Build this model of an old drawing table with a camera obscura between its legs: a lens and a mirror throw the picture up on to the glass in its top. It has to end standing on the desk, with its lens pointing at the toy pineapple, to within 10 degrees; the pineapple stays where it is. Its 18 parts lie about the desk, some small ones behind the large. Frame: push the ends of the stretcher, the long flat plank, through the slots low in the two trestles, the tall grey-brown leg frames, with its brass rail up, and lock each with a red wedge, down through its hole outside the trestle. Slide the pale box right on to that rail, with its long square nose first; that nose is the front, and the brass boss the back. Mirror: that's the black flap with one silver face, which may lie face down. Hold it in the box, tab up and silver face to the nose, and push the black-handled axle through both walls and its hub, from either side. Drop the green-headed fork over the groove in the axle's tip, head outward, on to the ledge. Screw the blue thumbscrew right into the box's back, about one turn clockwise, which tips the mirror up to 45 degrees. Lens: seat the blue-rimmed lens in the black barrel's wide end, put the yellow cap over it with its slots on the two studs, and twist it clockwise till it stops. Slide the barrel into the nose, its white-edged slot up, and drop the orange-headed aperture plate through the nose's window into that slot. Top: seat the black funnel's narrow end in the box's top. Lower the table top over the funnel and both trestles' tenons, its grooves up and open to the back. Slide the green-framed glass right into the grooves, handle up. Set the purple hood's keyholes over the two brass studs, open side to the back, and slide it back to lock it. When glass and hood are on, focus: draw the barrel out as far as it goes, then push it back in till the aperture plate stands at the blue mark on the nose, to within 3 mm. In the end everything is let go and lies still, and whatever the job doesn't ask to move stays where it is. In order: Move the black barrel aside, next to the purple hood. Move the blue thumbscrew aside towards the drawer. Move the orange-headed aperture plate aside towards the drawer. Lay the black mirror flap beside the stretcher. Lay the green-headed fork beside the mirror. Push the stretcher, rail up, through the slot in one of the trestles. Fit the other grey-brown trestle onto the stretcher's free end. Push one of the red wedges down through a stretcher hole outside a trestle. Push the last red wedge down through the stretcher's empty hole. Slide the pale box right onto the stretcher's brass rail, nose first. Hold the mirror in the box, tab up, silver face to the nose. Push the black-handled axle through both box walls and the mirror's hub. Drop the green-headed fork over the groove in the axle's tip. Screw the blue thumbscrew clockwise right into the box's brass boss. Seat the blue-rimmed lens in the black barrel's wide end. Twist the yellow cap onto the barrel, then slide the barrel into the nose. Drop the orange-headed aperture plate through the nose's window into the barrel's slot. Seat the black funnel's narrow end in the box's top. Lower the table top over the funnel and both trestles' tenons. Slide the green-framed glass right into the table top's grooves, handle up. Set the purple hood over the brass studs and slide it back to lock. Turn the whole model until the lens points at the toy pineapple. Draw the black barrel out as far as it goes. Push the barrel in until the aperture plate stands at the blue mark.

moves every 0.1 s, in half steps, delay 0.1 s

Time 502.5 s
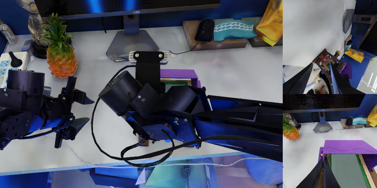C553 R507608336503553584600501497003 L470623329547570554527431567045

R500506502
R500506502
R500504502
R500504502
R500504502
R500504502
R500504502
R500504502
R500504502
R500504502
R500504502
R500504502
R500504502
R500504502
R500504502
R500504502
R500504502
R500504502
R500504502
R500504502
R500504502
R500504502496500501498
R500504502
R500506502
R500504502
R500504502
R500504502
R500504502
R500504500
R500504500
R500504502
R500504502
R500504500
R500504500
R500504502
R500504502
R500504500
R500504500
R498504500
R500504502
R500504502
R500504500
R500504500496498501498
R500504502495498503498
R499504498
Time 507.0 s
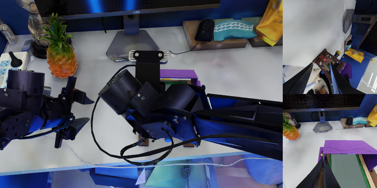C553 R507608337503555584600501497003 L470623329547570554527431567045

R497504495
R498504493
R499504489
R499504489
R498504491
R498504493
R500504494
